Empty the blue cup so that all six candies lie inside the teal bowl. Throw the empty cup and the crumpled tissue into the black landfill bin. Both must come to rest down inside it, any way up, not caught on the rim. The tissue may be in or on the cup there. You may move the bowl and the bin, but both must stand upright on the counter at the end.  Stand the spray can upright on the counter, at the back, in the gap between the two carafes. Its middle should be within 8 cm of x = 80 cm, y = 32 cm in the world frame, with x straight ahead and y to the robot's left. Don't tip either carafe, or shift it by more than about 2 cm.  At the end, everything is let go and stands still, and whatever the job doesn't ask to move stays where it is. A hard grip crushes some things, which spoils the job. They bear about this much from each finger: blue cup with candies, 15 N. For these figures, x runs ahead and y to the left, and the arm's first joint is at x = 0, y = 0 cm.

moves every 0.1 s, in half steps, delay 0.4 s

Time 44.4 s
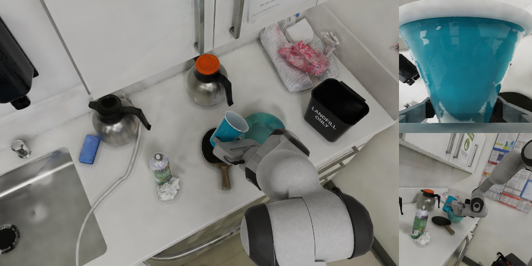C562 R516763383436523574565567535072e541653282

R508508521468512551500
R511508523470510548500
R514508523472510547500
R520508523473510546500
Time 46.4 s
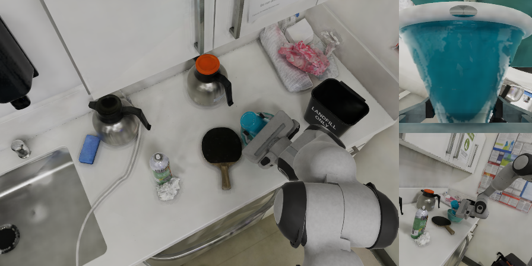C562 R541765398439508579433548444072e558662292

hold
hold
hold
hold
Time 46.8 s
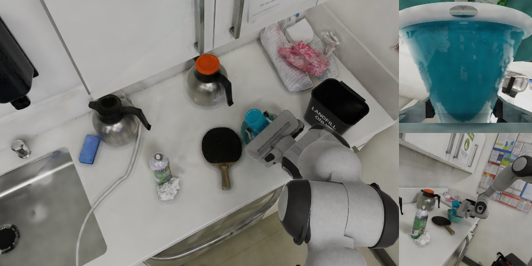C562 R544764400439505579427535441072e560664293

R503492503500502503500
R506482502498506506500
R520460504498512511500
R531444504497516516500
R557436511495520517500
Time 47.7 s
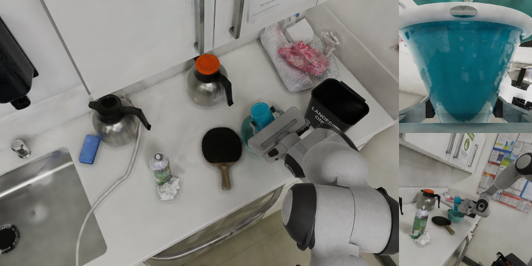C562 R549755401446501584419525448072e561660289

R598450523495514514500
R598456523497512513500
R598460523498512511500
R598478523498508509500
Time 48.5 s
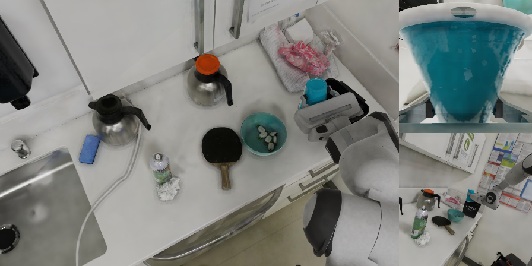C562 R591734410467495594406505467072e569657283

R571512520499502501500
R546526514
R526536510
R509540505
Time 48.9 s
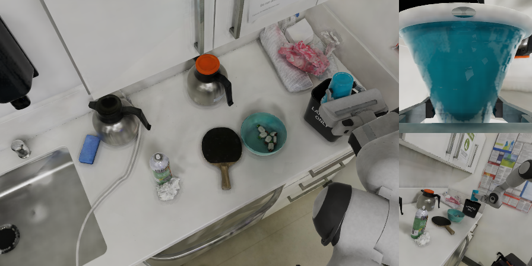C562 R609733414470495595405501470072e575662286

R503538503
R500524500
R500514503
R501504501501500501506
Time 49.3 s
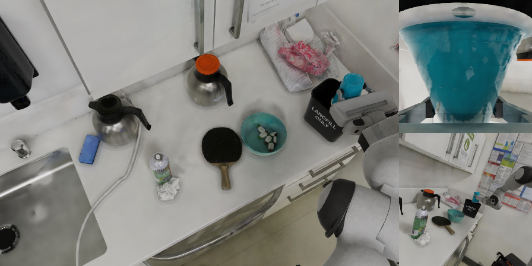C562 R620739416471495596404500471072e580670290

R501500501501500501506
R500498500501500501505
hold
hold
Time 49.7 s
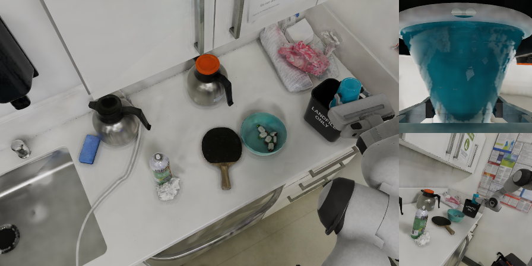C562 R620744416471495595404500471073e581673292

hold
hold
hold
hold
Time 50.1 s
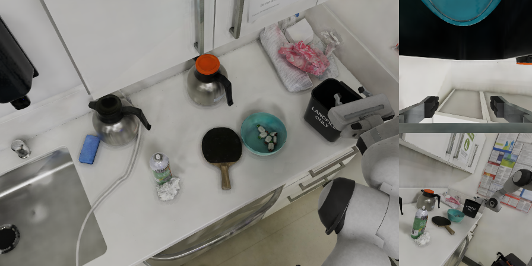C562 R620744416470495595405500470075e582673292

R496494496
R492488491
R480476477500500494500
R473470468500500492500
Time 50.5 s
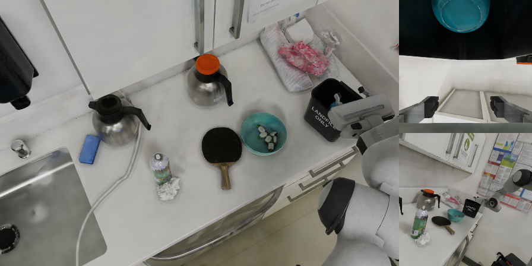C562 R620744416470494595404500470075e582673292

R452470457502496480500
R438474453504494469500
R419486452507490458500
R412494454508488449500
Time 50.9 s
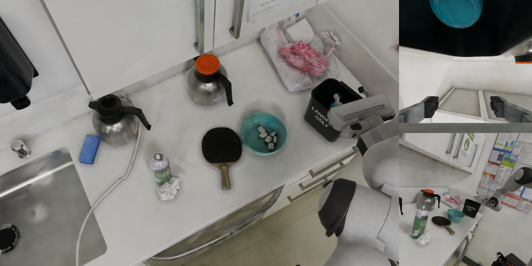C562 R618741414470495595405502470075e580669289

R408502456511486443500
R408504459512486441500
R408506459514484443500
R408508459514482443500
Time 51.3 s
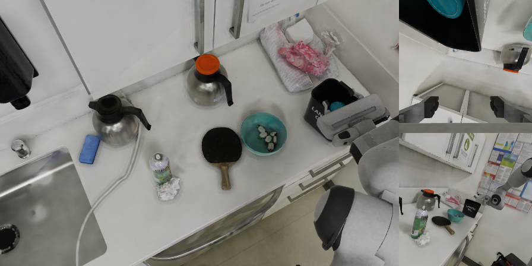C562 R604736405464499593410528466075e573658282

R410508457516480442500
R410506457518480444500
R410508460519480445500
R410510460519480445500
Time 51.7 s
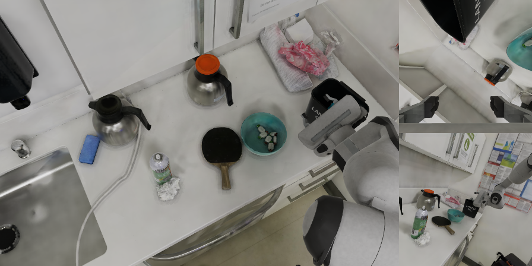C562 R583737397455508589436567462075e566650277

R411512461521478446500
R413514460522476448500
R413516460524474449500
R413516460524474449500
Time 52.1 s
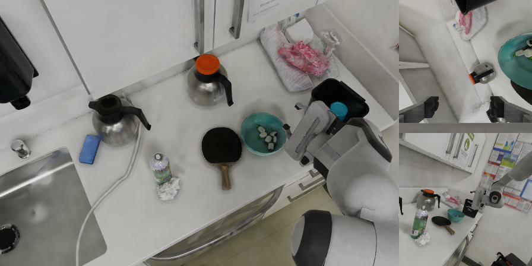C562 R564739388446516583476591467075e559645271

R414516461525472450500
R414516461525472450500
R416520462527472452500
R413520463527470454500
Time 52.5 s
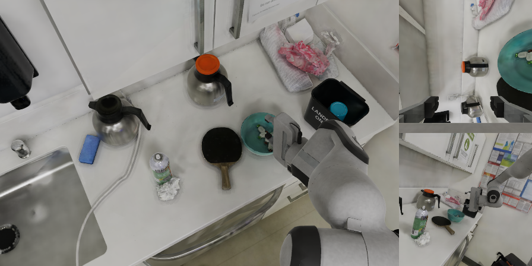C562 R545742380439525576519597484075e554642266

R414520464530470457500
R417522464530468457500
R417522464530468457500
R414522464530468457500
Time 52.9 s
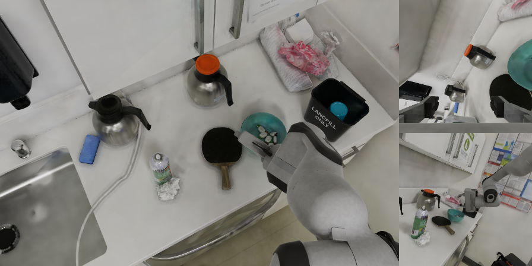C562 R526745372434534567554583512075e549640262

R416524465533466460500
R417526464532464461500
R422528468532464464500
R422526471532466464500
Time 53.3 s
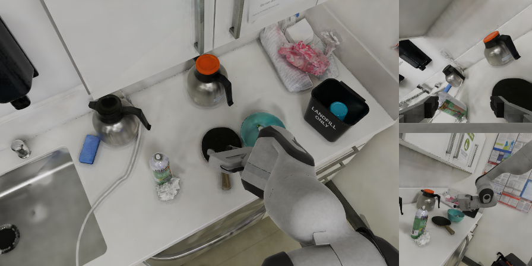C562 R507750364430541558570556544075e544640261

R433522476527472470500
R448518480521478476500
R468512491513486485500
R481510494508492491500
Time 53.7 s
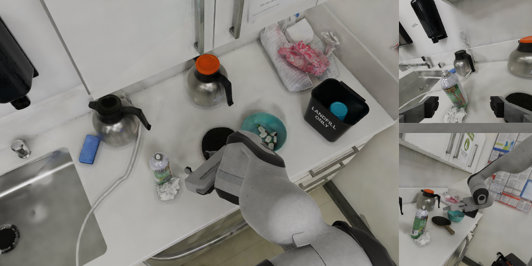C562 R490755356428548549564522573075e539641262

R493504499504496496500
hold
hold
hold
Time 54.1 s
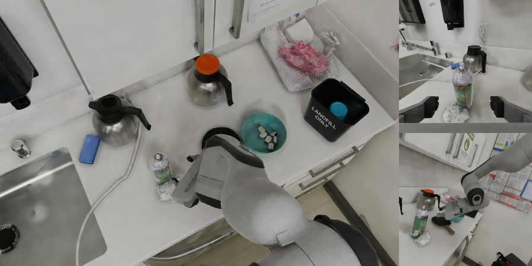C562 R480758352428553545554502584075e536642263

R492506506
R485510508
R468522517
R459530522
R453534528
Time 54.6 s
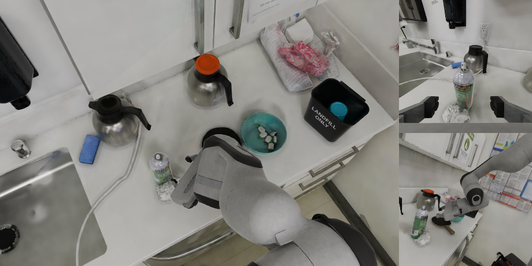C562 R479759352428553545553500585075e535642264

R456532525
R465526525
R469524520
R476520518
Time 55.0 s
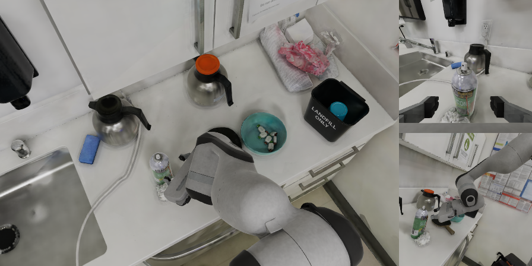C562 R472763356428553545553501585075e532646270

R478516515
R485510511
R491508508
R497506503501500499460
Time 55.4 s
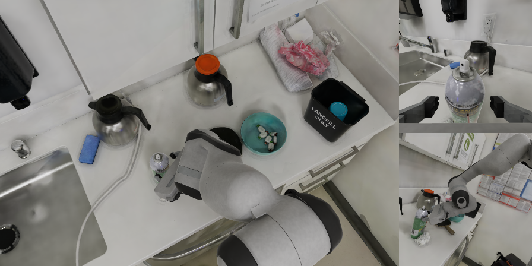C562 R465769360428553545553501585075e528651277

R500502503501500499460
R499502501500500500460
R499502501500500500460
R499496501500500500460
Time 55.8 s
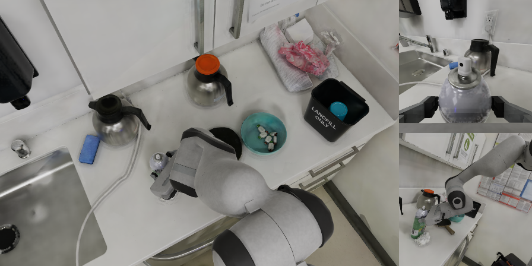C562 R462771362428553545553501585070e527653279

R500490500
R500476500
R500460503
R499450504
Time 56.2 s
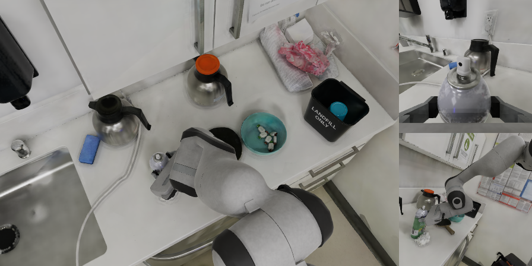C562 R462771362428553545553501585066e527653279

R500450506
R502464504
R502474504
R500488500
R500492500
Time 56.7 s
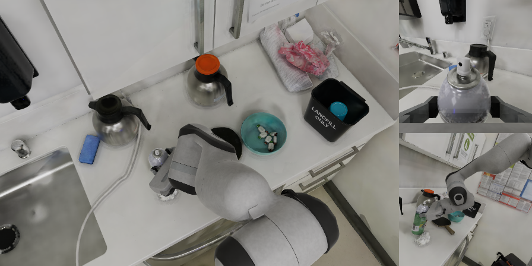C562 R462763363428553545554500584066e528651276

R500494500
R500494500
R500496500
R499496499
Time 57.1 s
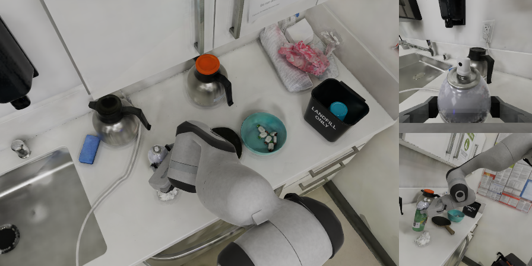C562 R462759364428553545553501585066e529649274

hold
hold
R500496500
R500496500
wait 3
R502500515500502500490
R504500528500504500490
R511502560501510499490
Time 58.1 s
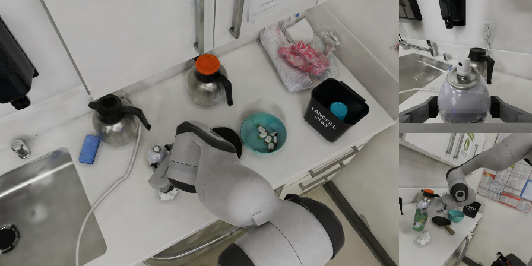C562 R462759364428553545553500585066e529649273

R513506581501514499490
R518508607500518500490
R518508618500520500490
R520506622500520497490
R518506621500520497490
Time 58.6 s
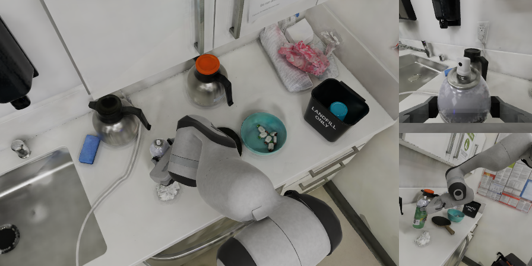C562 R464758371431553549557500582066e528651277

R511508614500518500490
R505512609500516500490
R496518595500510500490
R488520586500506497490
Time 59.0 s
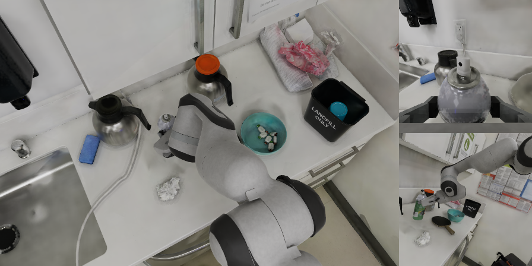C562 R469759395438553558569500573066e526661288

R480524573
R477526568
R478526552
R485526541
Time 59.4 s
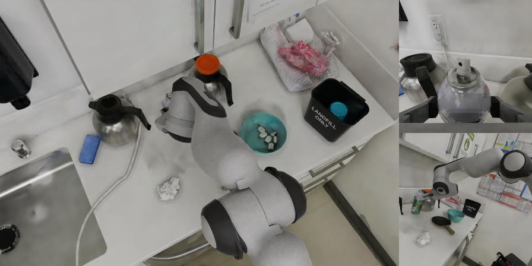C562 R470762416444553564575501566066e522676297

R493524523
R497522513
R497516503
R499508501
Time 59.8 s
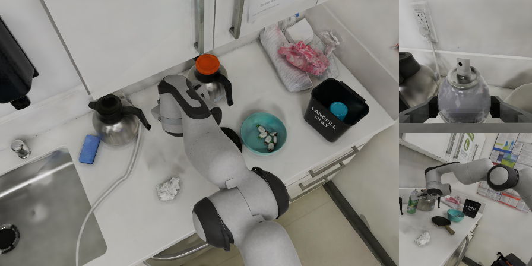C562 R466767428445554564576500565066e518690303

R497506500500500500514
R499506499500500500513
R499506499500500500513
R499506499501500499505
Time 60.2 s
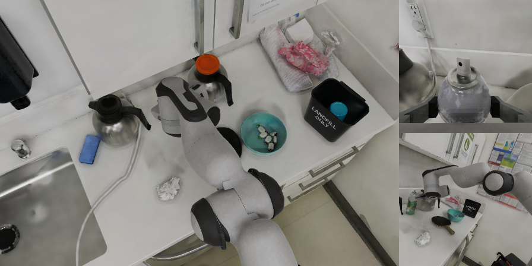C562 R466770431445554564576500565066e517695304

R499506499
R499506499
R499508499
R500508497
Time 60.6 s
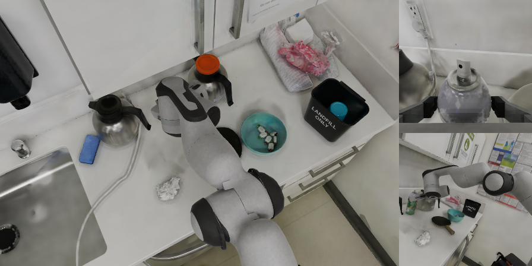C562 R466770431445553564576501565077e517695304

R500508497
R500508497
R499508499
R499508499
R500506500
R500506500
R500506500
R500504500
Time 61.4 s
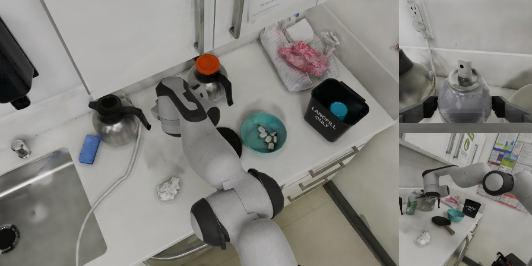C562 R465770431445553564576500565077e517695304

hold
hold
R505498494
R511494488
R521482473
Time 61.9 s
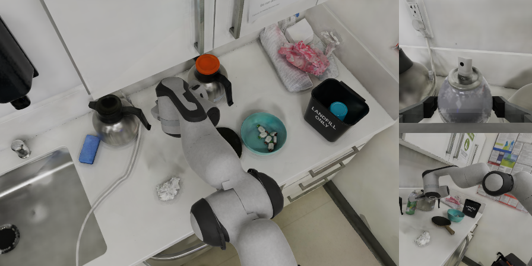C562 R465771431445553564576500565077e516696304

R528472463
R531472442500494497500
R527476428500488494500
R513490402499476486500
R502498389497466479500
